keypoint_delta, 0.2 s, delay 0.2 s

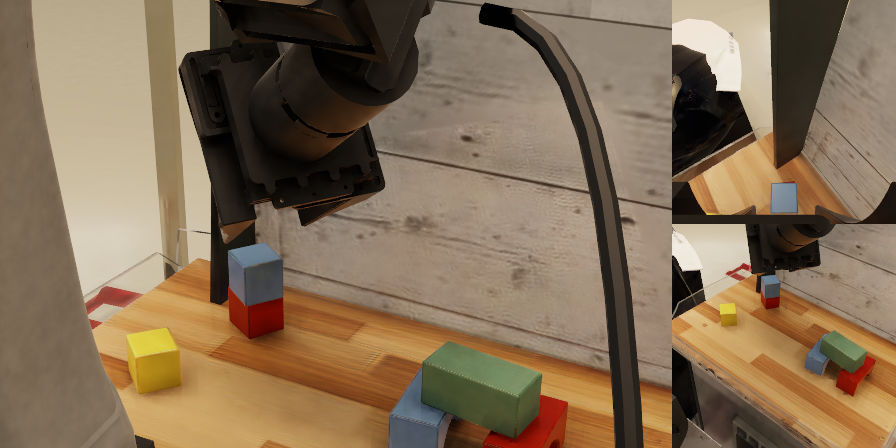R -43 298 638, -36 58 73, 90 -1 44, 51. Camera 390, 0 42 91, 100 0 0

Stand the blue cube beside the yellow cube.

R495524509502502500494504496
